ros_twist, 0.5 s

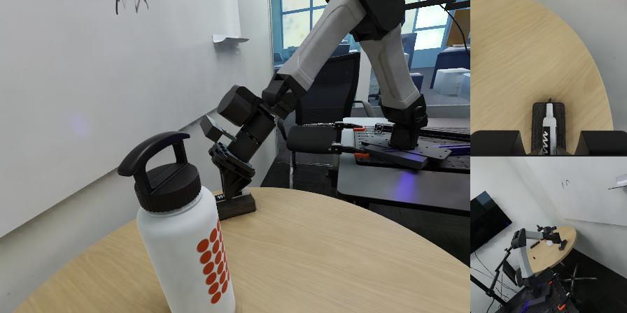R 484 -176 49, 66 -26 -71, -37 -93 0, 15. Camera 710 212 354, -50 -75 -42, -79 60 -12

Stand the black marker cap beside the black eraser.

twist: {linear: {x: -0.001, y: 0.000, z: -0.002}, angular: {x: 0.01, y: 0.01, z: 0.00}}
gripper: {position: 0.046}
